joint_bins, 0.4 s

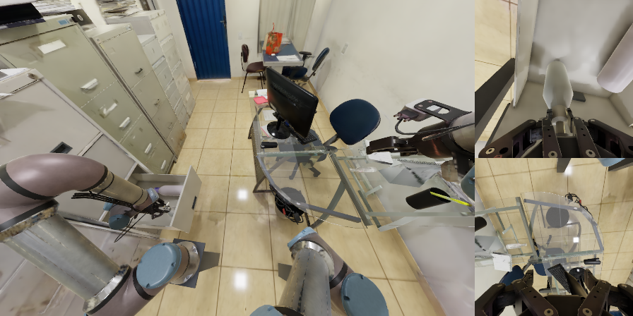R joints 44 -127 111 -95 -71 -40, 370 -369 433, 48 -2 -88, 3 100 -1, 87. L joints 138 -47 129 -153 -120 124, 242 582 -144, 19 -54 -82, 94 34 0, 28. Camera 57 26 771, 58 12 -80, 13 -99 -5

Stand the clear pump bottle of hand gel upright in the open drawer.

128 128 128 128 128 128 255 128 130 128 127 128 128 0
